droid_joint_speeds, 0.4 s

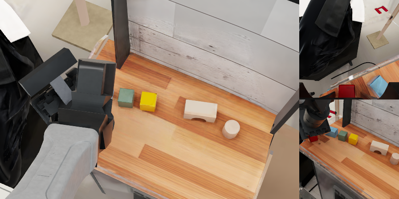R joints 17 95 52 -16 -33 -41, 320 168 22, 26 65 -72, 92 -38 -1, 48. Camera 136 -82 780, 34 16 -93, 42 -91 0

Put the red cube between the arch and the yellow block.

[0.00, 0.00, 0.00, 0.00, 0.00, 0.00, 0.35]
